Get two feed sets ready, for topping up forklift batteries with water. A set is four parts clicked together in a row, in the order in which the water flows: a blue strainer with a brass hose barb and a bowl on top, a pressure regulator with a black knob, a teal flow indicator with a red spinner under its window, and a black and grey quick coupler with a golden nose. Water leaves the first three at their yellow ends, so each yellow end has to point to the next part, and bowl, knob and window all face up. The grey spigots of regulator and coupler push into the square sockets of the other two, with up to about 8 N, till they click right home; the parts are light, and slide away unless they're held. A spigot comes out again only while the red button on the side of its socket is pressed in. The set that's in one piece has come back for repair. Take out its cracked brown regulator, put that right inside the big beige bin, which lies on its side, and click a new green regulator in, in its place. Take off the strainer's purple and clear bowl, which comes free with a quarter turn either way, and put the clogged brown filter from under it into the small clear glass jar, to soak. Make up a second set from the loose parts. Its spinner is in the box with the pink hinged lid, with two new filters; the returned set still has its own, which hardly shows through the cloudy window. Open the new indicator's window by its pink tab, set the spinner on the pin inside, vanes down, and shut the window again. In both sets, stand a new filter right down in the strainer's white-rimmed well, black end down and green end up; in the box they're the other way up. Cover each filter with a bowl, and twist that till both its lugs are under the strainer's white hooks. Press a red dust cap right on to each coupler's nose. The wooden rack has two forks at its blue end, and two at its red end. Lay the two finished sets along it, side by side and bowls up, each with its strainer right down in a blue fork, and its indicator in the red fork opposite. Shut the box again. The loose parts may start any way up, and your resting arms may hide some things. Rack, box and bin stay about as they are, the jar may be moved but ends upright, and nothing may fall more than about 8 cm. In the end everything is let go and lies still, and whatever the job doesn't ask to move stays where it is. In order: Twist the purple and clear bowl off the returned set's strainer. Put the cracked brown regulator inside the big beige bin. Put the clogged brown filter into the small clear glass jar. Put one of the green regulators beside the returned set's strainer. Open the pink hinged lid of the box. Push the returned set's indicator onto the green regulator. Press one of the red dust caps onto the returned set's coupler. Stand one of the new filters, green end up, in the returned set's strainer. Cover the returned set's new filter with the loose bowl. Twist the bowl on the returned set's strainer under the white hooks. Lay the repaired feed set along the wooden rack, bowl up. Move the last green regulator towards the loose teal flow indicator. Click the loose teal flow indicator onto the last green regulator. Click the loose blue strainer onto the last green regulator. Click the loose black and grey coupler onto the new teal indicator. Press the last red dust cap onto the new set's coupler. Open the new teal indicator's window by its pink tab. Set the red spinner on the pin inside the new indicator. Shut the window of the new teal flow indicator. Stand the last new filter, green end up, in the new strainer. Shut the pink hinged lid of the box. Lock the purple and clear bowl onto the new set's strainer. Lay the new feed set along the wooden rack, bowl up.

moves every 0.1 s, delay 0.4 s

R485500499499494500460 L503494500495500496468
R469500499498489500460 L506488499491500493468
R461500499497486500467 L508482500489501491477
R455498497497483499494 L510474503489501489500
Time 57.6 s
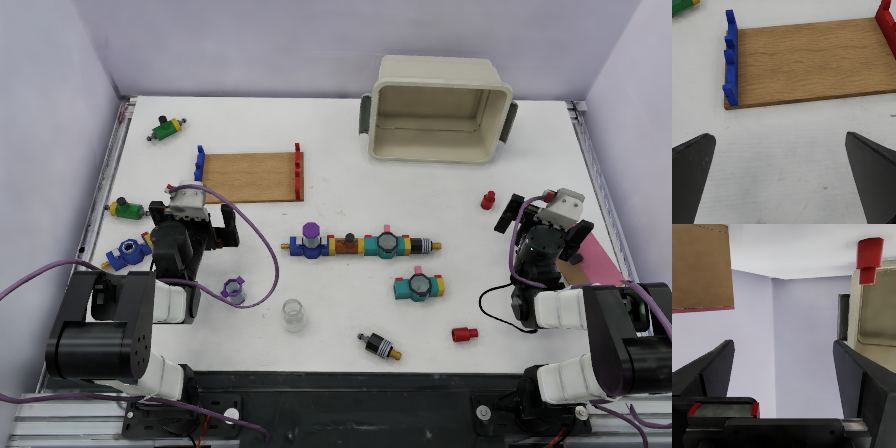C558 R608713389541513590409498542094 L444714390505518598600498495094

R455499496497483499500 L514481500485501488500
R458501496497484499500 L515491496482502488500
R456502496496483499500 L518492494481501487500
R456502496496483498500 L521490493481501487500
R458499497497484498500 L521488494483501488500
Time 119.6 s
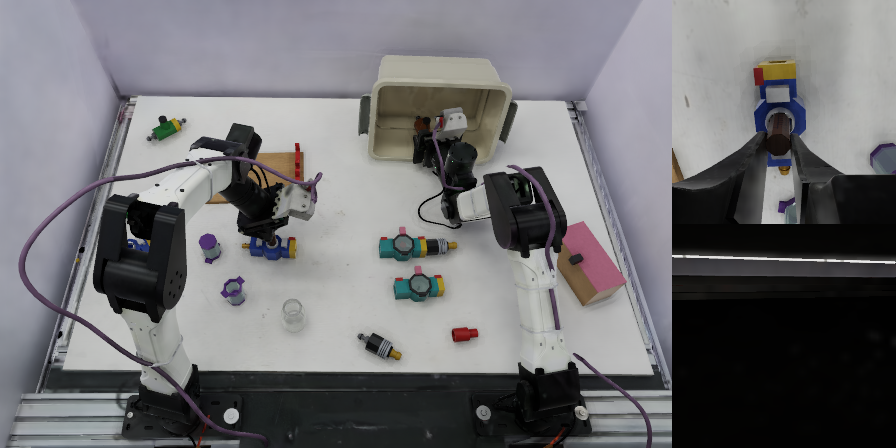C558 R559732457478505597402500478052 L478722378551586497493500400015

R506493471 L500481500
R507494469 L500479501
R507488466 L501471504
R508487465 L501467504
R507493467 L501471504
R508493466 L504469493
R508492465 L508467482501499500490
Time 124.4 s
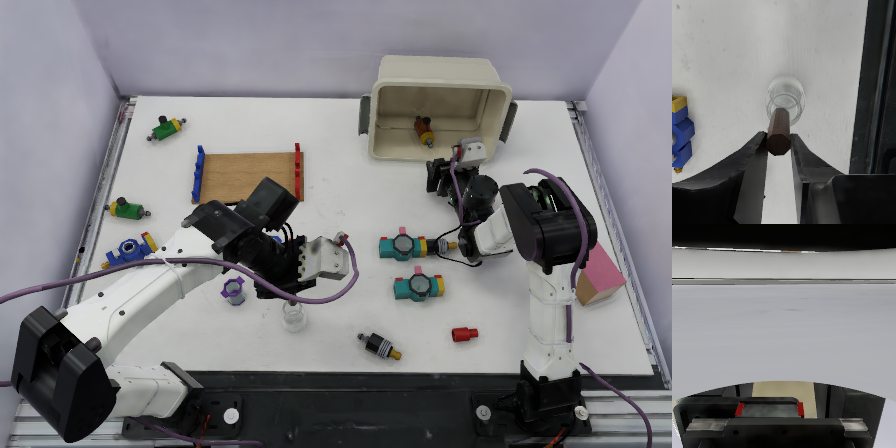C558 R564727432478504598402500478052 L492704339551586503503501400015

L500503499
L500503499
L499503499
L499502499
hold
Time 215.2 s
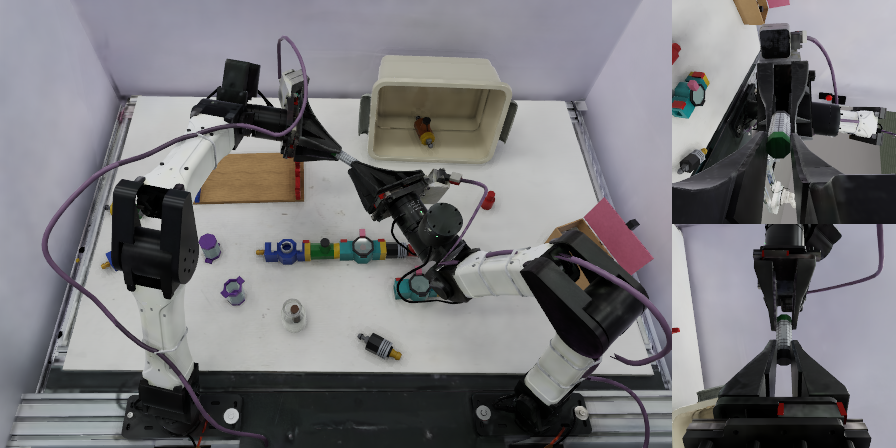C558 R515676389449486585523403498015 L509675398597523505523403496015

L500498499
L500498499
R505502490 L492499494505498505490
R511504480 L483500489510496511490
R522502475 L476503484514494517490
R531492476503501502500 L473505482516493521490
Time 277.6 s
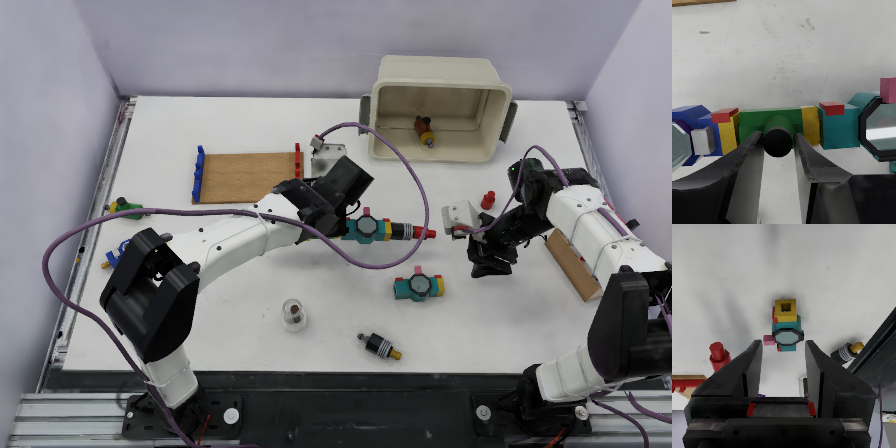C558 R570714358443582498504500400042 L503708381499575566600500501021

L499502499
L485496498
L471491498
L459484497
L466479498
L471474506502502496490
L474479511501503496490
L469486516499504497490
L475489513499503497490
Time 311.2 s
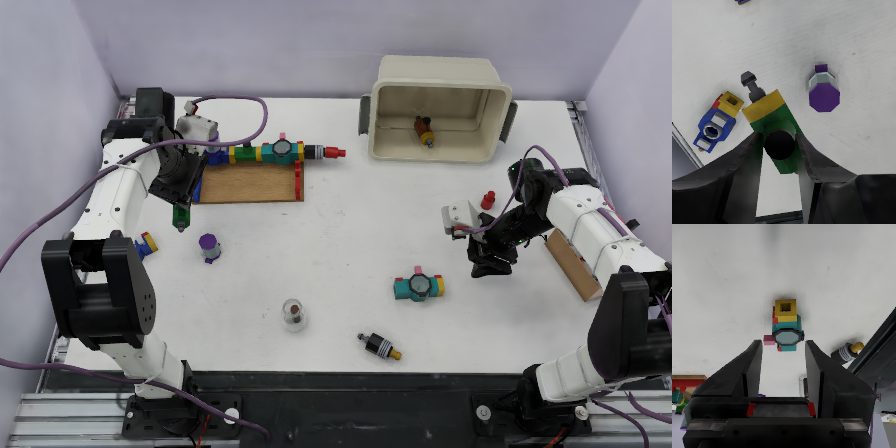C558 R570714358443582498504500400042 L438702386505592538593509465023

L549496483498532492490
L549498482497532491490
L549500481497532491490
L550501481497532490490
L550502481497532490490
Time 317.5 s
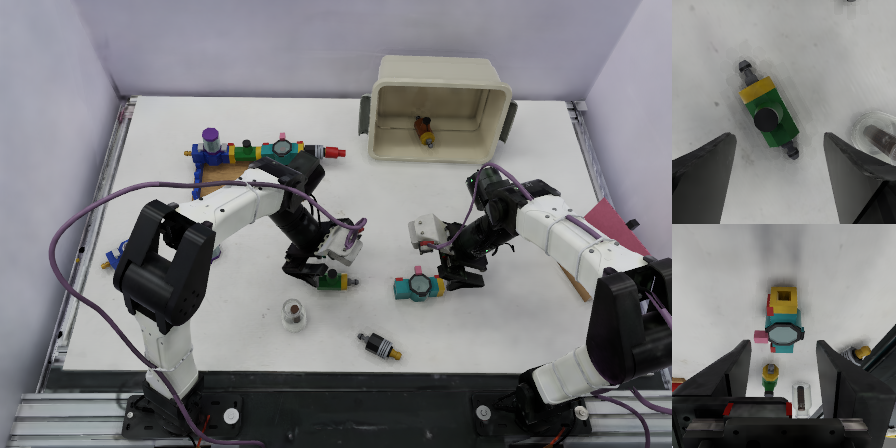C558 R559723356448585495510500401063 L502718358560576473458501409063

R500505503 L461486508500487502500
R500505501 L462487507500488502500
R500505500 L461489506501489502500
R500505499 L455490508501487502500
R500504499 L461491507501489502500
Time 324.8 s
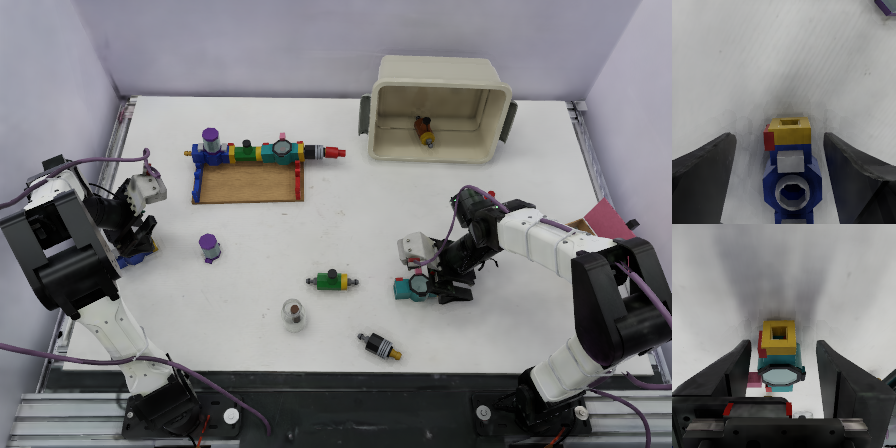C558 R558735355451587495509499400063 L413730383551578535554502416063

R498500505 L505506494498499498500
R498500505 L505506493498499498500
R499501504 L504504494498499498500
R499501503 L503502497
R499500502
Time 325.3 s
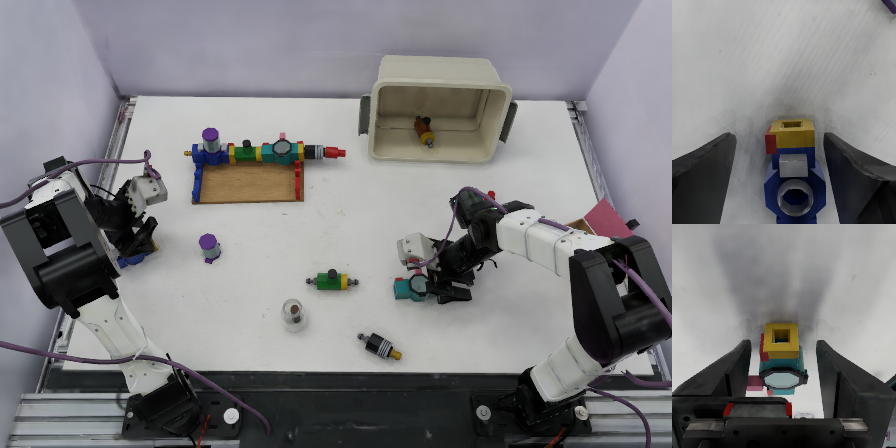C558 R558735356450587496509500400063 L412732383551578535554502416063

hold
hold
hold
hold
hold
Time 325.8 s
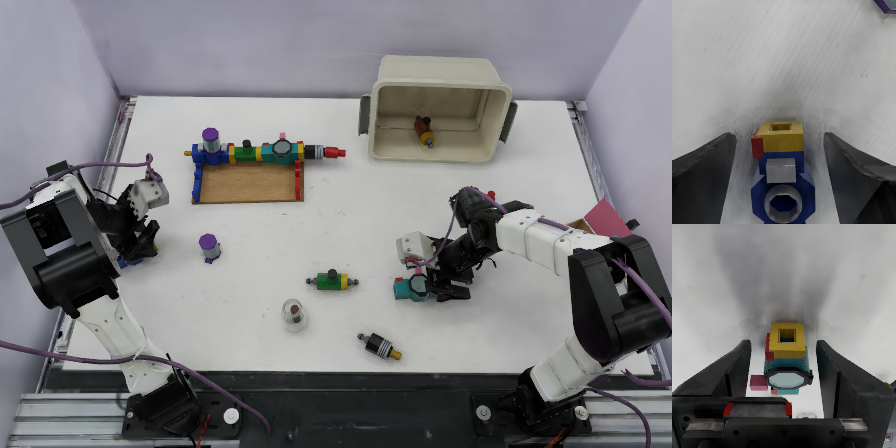C558 R557736357450586497509501400063 L413733382552578534555500417063

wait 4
R500500500500500500460 L500499501500500500460
R500500500500500500460 L500499500500500500460
R500500500500500500460 L500499500500500500460
R500500500500500500471 L499499500500500500471
R500500500500500500471 L500499500500500500471
R500500500500500500471 L500499500500500500471
R500487500 L500485500
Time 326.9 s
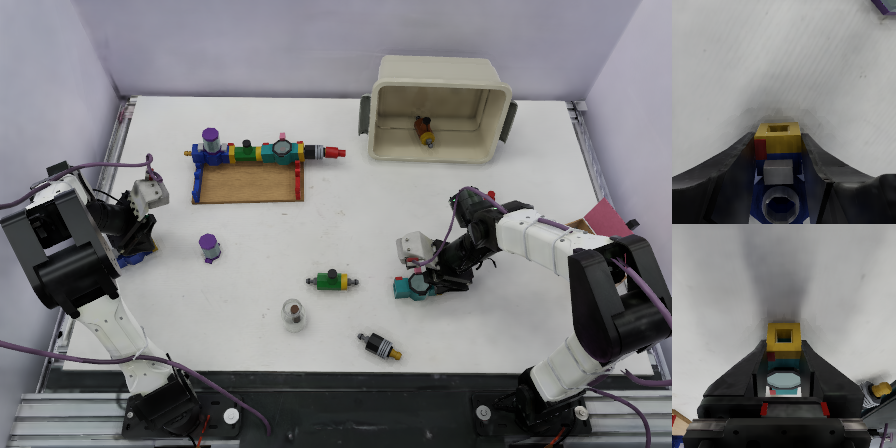C558 R557736357450586497509501400030 L414733382552578534555499417030

R500473500 L500471500
R487468502500502500490 L506458499501502501490
R475465505501504501490 L511447499502505501490
R468469504501506501490 L514444498503506502490
R470481503501507501490 L524446495503508502490
R475491505501509500490 L533453492502510501490
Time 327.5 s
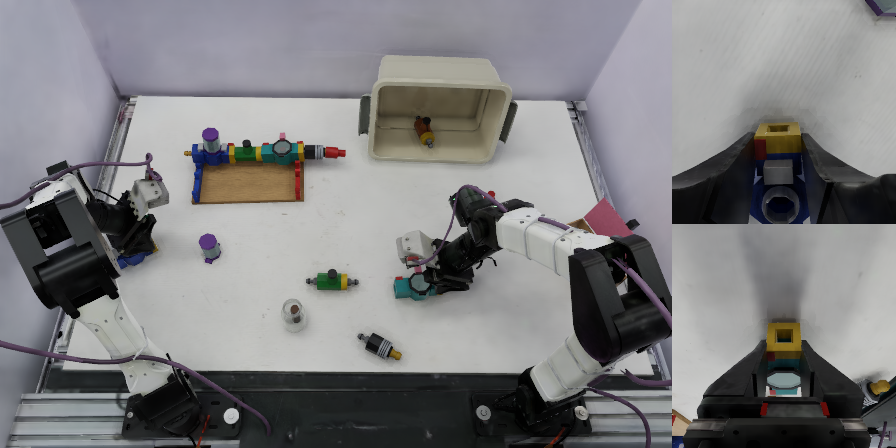C558 R557733357450587496508500400030 L414731381553578533555497417030

R476499508501509500490 L538457488501511501490
R481499511502508500490 L528467491501508501490
R488504513503506500490 L528470492502508501490
R493506514504505501490 L531472491503508501490
R495509514505503501490 L539472490503509501490
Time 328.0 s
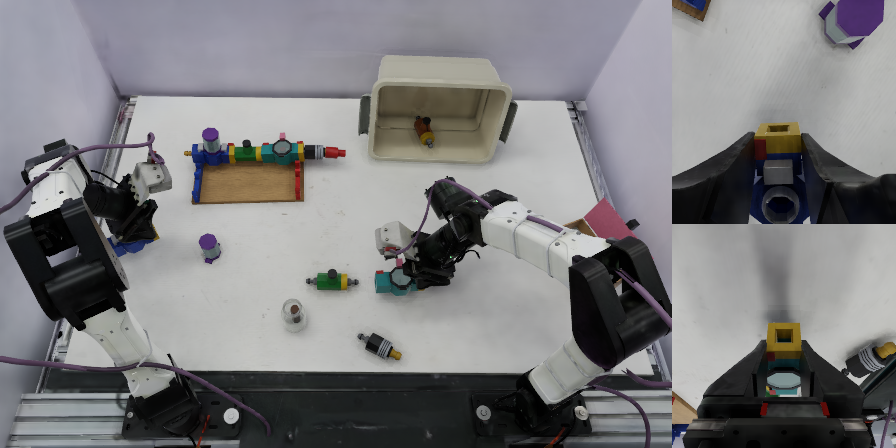C558 R546728356450586496506499400030 L421717380555578530550498413030

R496508511505502501490 L531476491503507501490
R498510508504502501490 L533482487501506500490
R499510507503501501490 L535488486500506500490
R498510507503501501490 L542490483499507500490
R498508507503501501490 L534489488501506501490
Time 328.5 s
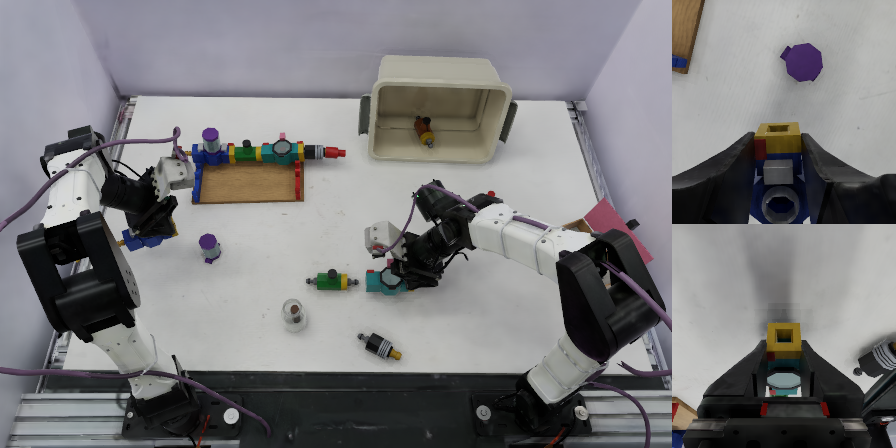C558 R543732357450587498501498400030 L435708377557578524538501407030

R498504507503501501490 L532490490502505501490
R498500507504501501490 L532493490502505501490
R499499506503501500490 L539496488501506501490
R499499505 L531495492502505501490
R499499505 L530496494503504501490
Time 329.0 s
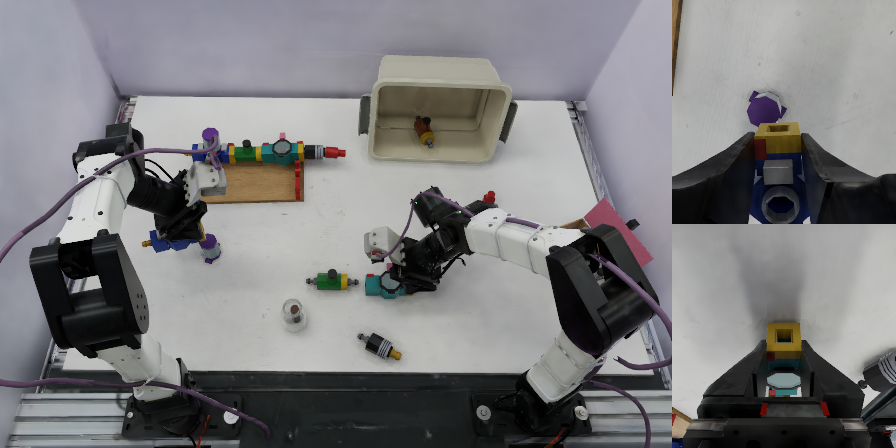C558 R543735357450587498501498400030 L448705372560578518529499404030

R499499505 L530499495504504501490
R499499505 L537502493503506501490
R499499502 L530500495504505501490
R499500501 L528503497504504502490
L528506498505503502490
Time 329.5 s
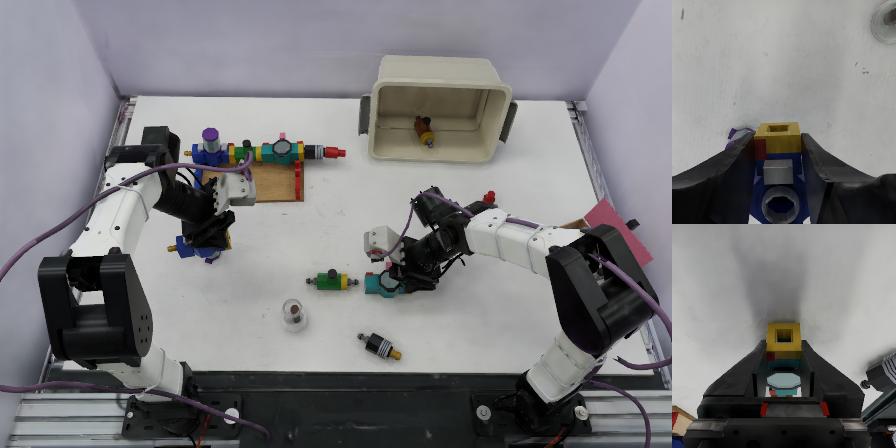C558 R542736358450586499500499400030 L461705367562578512522497402030

L535510496505505502490
L528507499505504502490
L524511502506503502490
L523515504507503502490
L528523502506505502490
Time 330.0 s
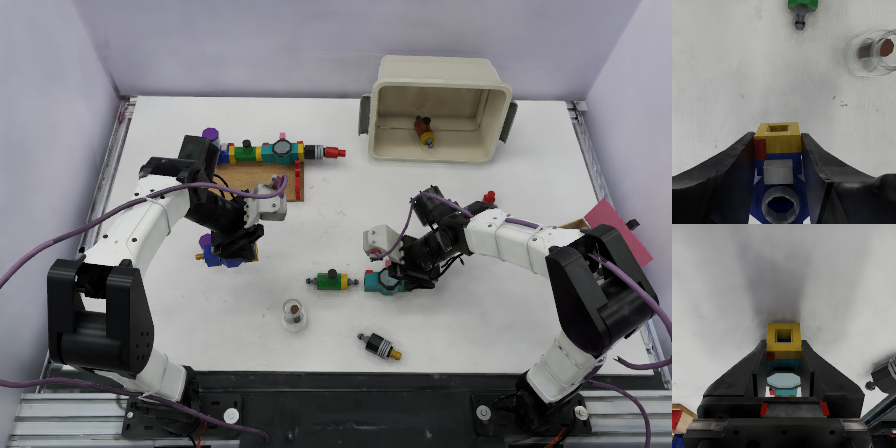C558 R542735359450587501500501400030 L475708362563577504512496401030

L522517504506504502490
L517521508506503502490
L510526511506502502490
L510531509505502503490
L507524509505502503490
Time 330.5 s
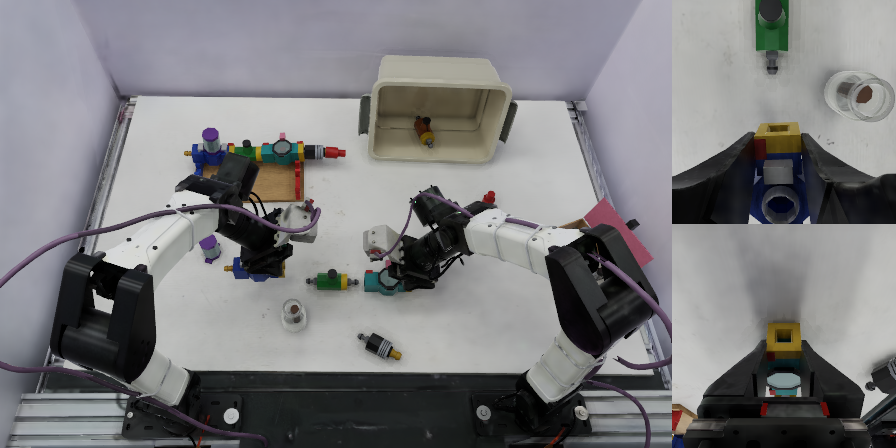C558 R542736359450587501500501400030 L488715356564577497501496400030

L505519511506500502490
L502515513506499502490
L500517512506499502490
L500517511505499502490
L500513510505499502490
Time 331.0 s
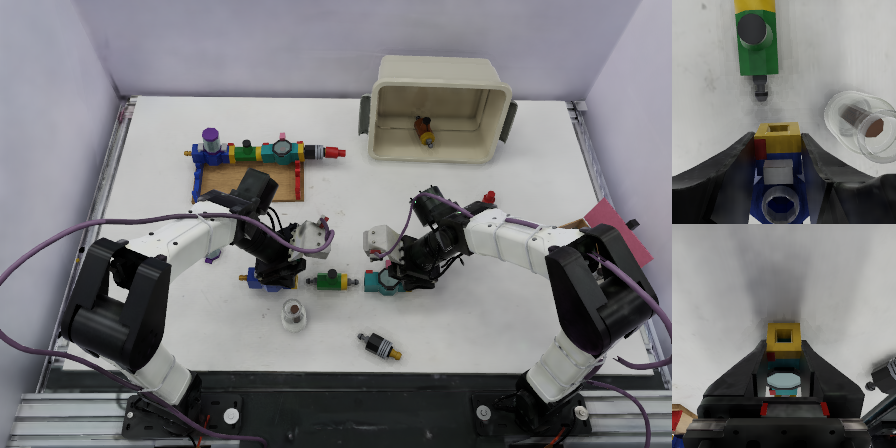C558 R542736359450587501500501400030 L491724356564577495498496400030

L500510510505499502490
L500510510505499502490
L499512509504499503490
L499513508503499503490
L499511508503499503490
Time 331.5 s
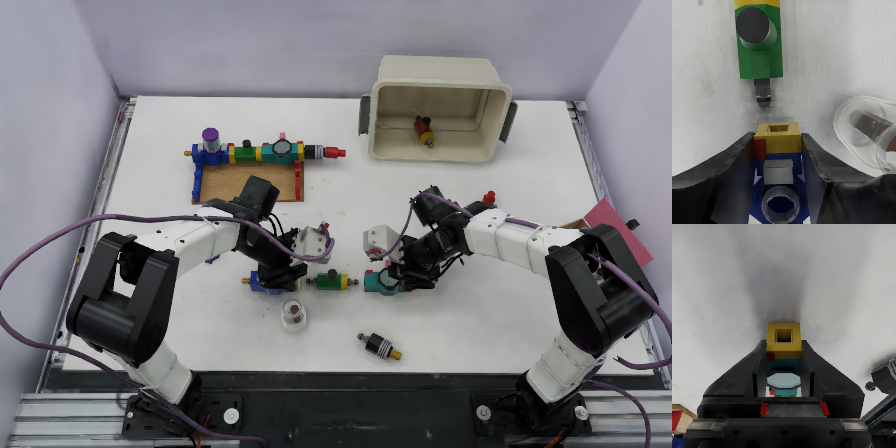C558 R542736359450587501500501400030 L491729357564577497498497400030

L499508509504499503490
L499505508504500503490
L499504508504500503490
L499504507504500503490
L499504507504500503490
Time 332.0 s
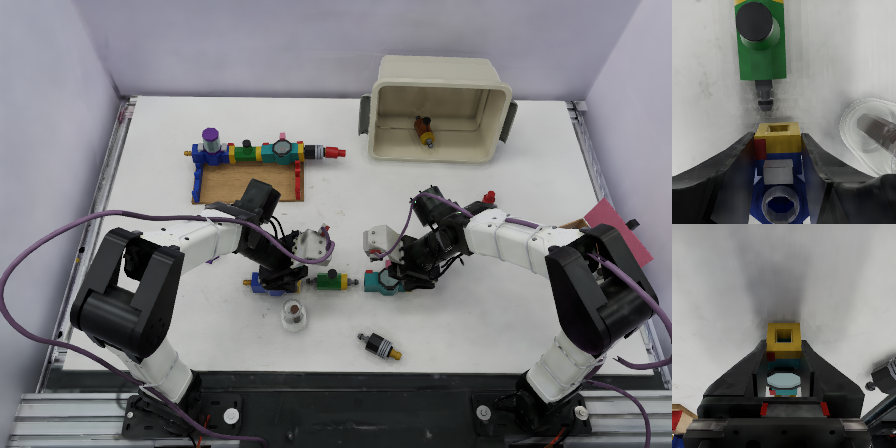C558 R542736359450587501500501400030 L492731357564577497498497400030

L499503507504500502490
L499502505
L499501503
hold
hold
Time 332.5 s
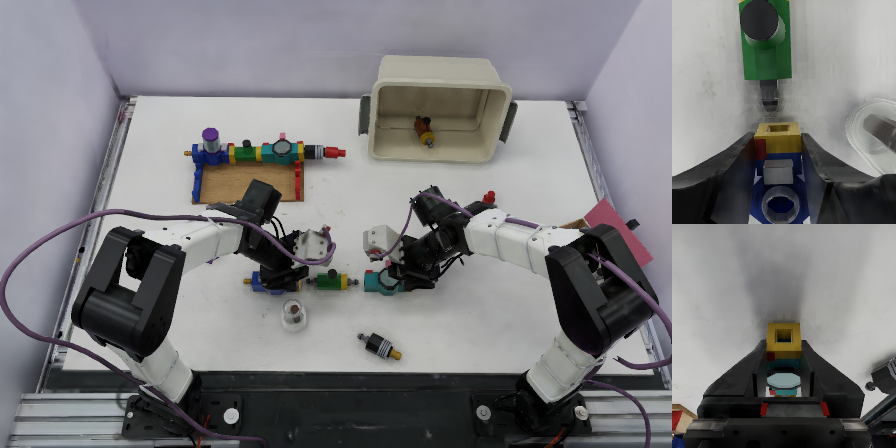C558 R542736359450587501500501400030 L492732358563577498498499400030

hold
hold
hold
L500500499500500500529
L500500499499500500529
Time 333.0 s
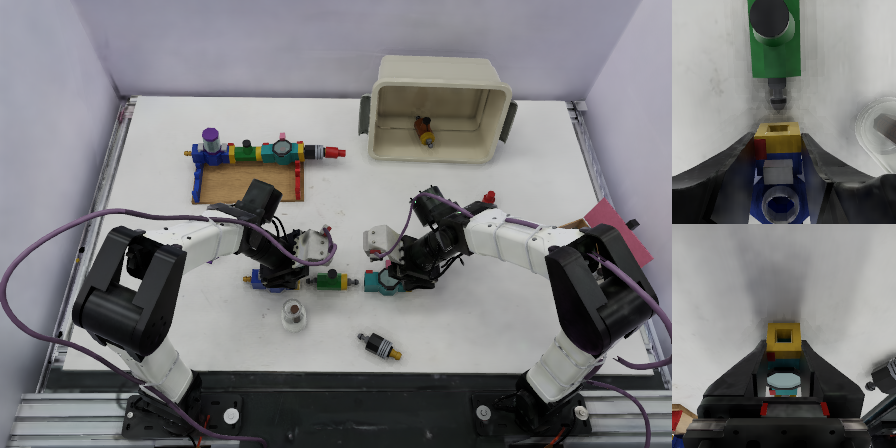C558 R542736359450587501500501400030 L491733359562578500499501400030

L500500499500500500527
hold
hold
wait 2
L497483500499500499500
L495465500500500498500
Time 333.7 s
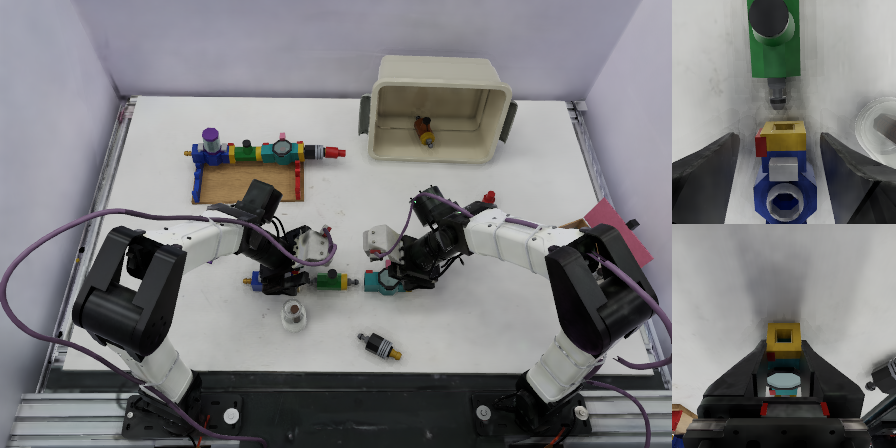C558 R542736359450587501500501400030 L491733359562578500499501400058

L484458501500500490500
L476453504501500481500
L468464503500500476500
L471476498498502477500
L481481494499505478500
L491484492499506482500
L494490493498505484500
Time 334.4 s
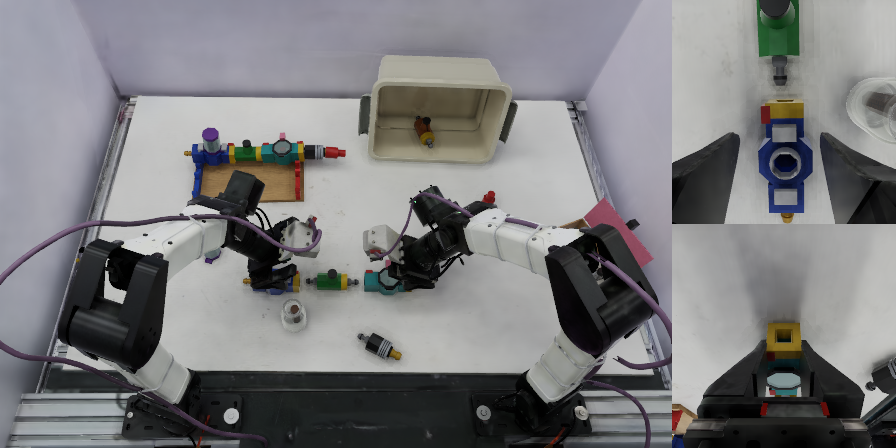C558 R542736359450587501500501400030 L485725360567574502501502400058

L497494496498504486500
L496495499499503488500
L496495500499501489500
L497493501500501490500
L496493502500500490500
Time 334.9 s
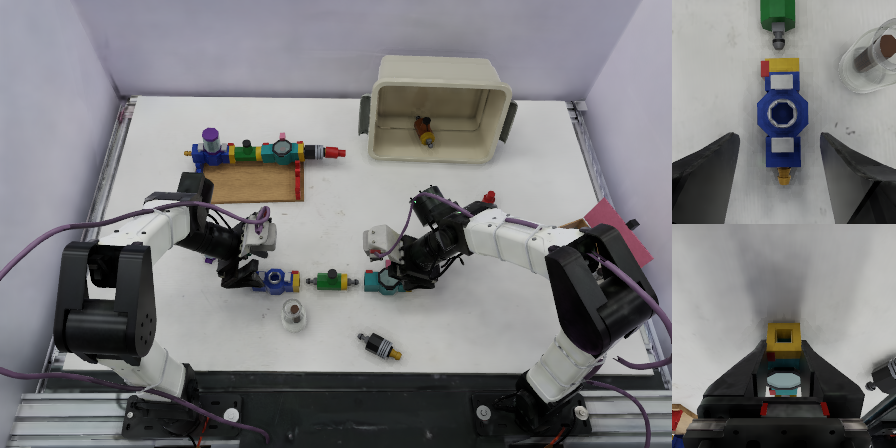C558 R542736359450587501500501400030 L476722359579561500500501400058

L496495501499500490500
L497494501499499491500
L500492502499499492500
L502489502499499493500
L502489502498499494500
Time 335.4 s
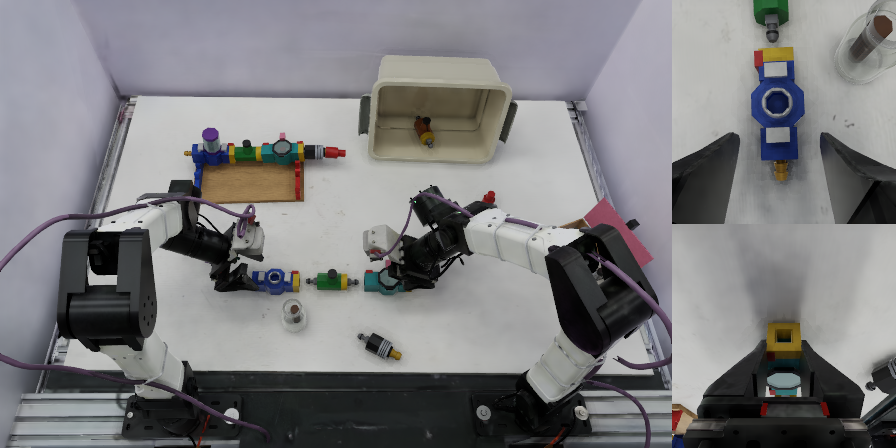C558 R542736359450587501500501400030 L473724358583555498497501400058

L502490502498499494500
L502490503498498495500
L501492502498498496500
L501494500498499497500
L501497500
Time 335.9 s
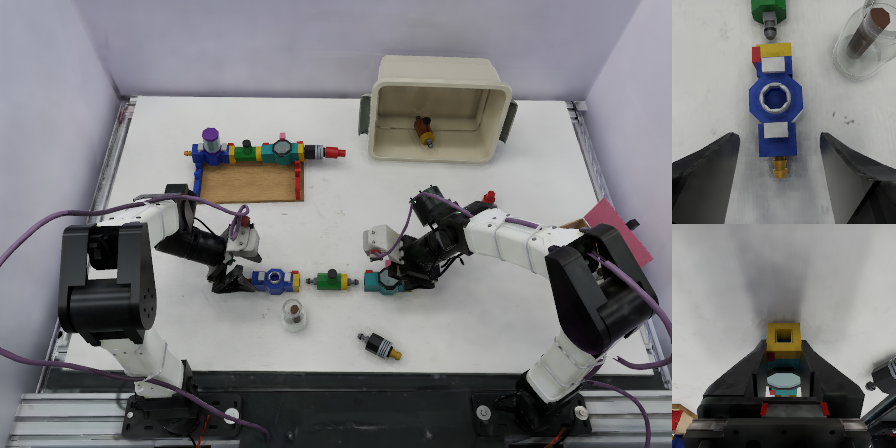C558 R542736359450587501500501400030 L472724358585552497496501400058

hold
hold
hold
hold
L499510500
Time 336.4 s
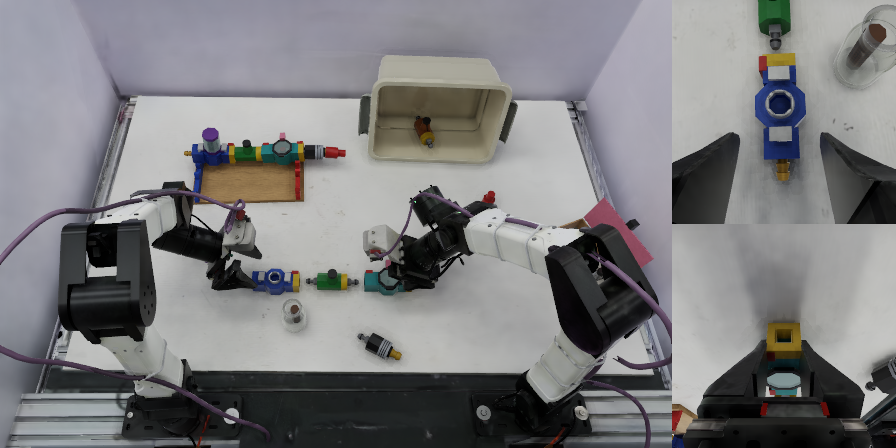C558 R542736359450587501500501400030 L473722358587549498498500400058

L499518500
L498523500
L498521499
L499519499
L499517499
L499517499
L499517498
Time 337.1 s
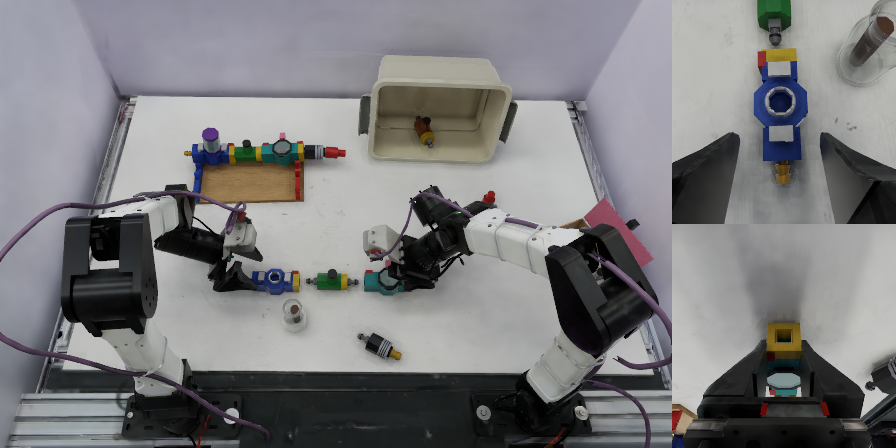C558 R542736359450587501500501400030 L473726359588548497498498400058

L499515498
L499515497
L499514497
L499512497
L499509497
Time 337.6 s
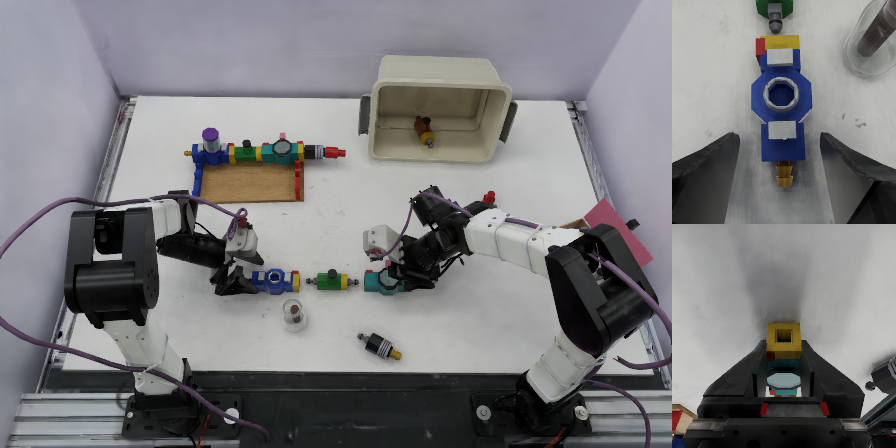C558 R542736359450587501500501400030 L472730359588548497498499400058

L499506497
L499506496
L499506496
L499505496
L499503498
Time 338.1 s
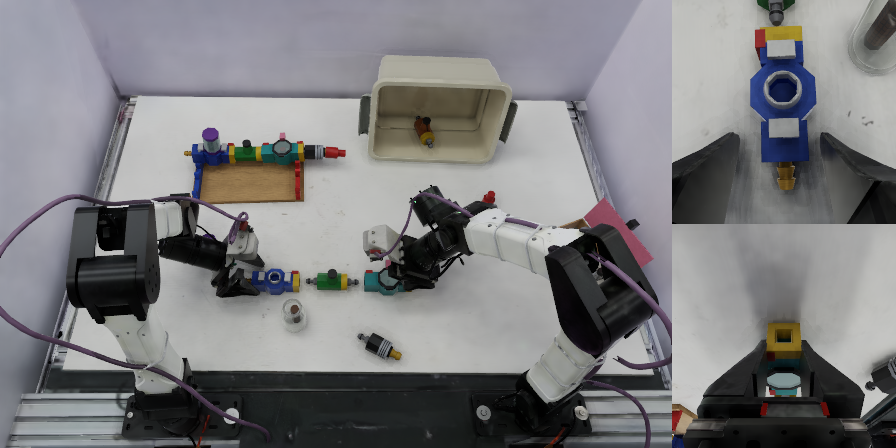C558 R542736359450587501500501400030 L472732360588548498498499400058

hold
hold
hold
hold
hold
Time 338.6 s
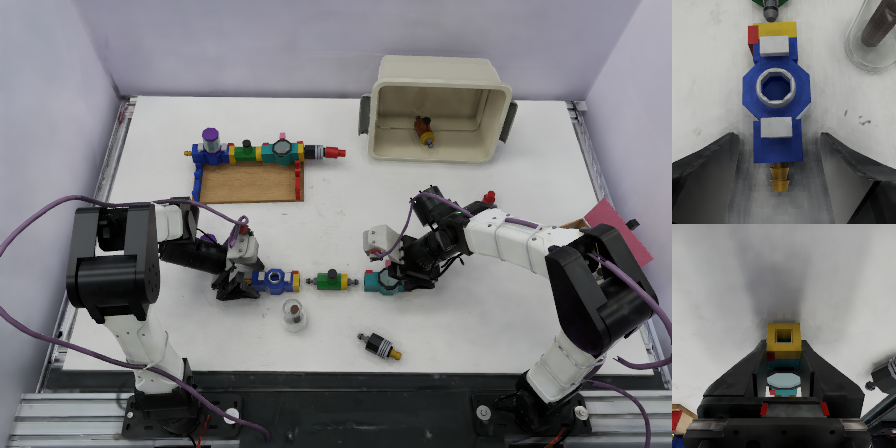C558 R542736359450587501500501400030 L472734358588548498498499400058

L499500499500500501460
L499500500500500501460
L499500500500500501460
L499500500500500501471
L499500500500500501471
L500500500500500501471
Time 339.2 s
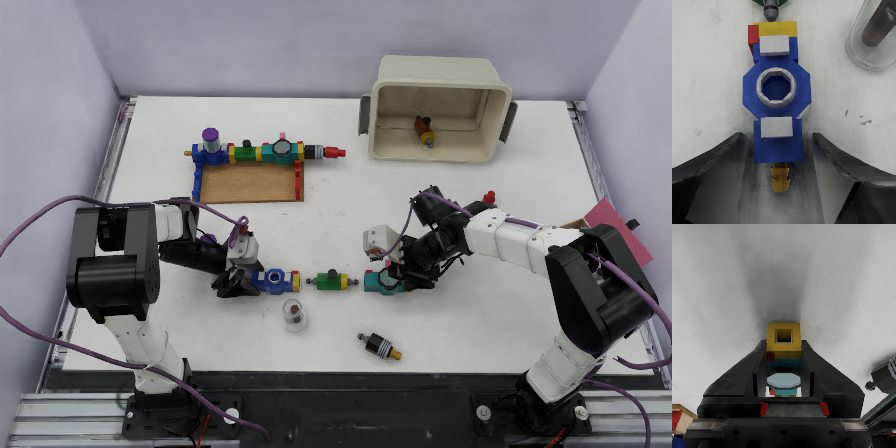C558 R542736359450587501500501400030 L472734358588548498498500400038

R498499499 L502499501
R496499499500501500490 L505499502
R493499498 L508498503
R492498498 L509498504501500500490
R494498500 L508498503
R497499502 L506498502
R499499503 L505498502
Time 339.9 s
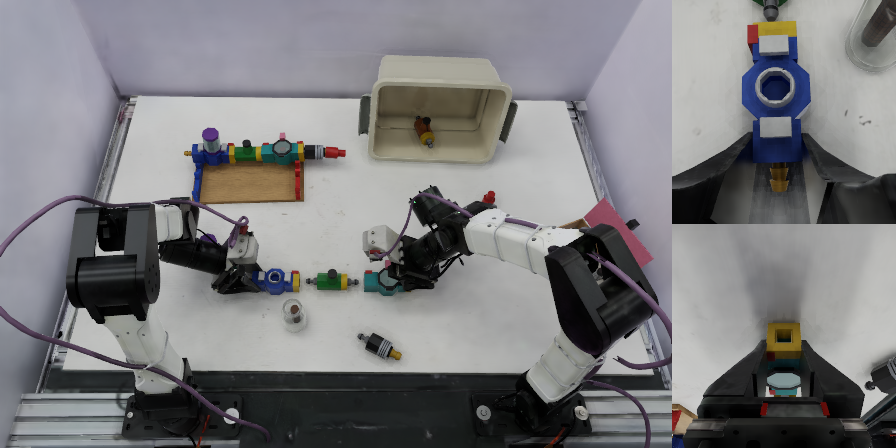C558 R542736358450587501500501400030 L472734358588548498498499400030

R500500503 L504498501
R500500503 L504498501
R500500503 L504498501
R500500503 L504498500
R500500503 L503498500
